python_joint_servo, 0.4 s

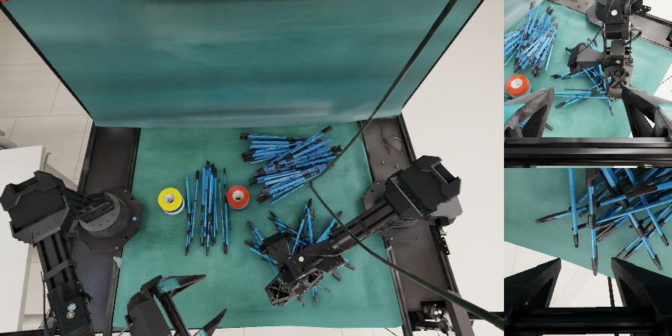R joints 28 21 3 12 65 88, -242 -99 95, -17 -7 -98, 42 -91 0, 46. L joints -60 12 -16 64 94 -88, -258 96 365, 49 -76 -43, -84 -54 1, 70. Camera -287 19 980, 43 -2 -90, -4 -100 0
right.servo_j([0.485, 0.359, 0.049, 0.201, 1.141, 1.541])
right.gripper.move(0.046)
left.servo_j([-1.051, 0.206, -0.281, 1.125, 1.637, -1.536])
left.gripper.move(0.070)

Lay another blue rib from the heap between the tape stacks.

right.servo_j([0.494, 0.408, 0.077, 0.210, 1.079, 1.522])
right.gripper.move(0.047)
